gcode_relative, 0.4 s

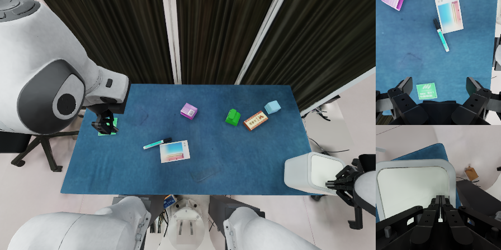R 187 -499 184, 1 0 -100, -97 23 -1, 1. L 329 255 304, 0 2 -100, -100 -2 0, 85. Camera 149 10 750, 36 3 -93, 9 -100 0

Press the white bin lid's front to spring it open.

T1 G91 G1 X-4.0 Y0.6 Z58.5 A0.0 B-0.1 C0.1 S0.0
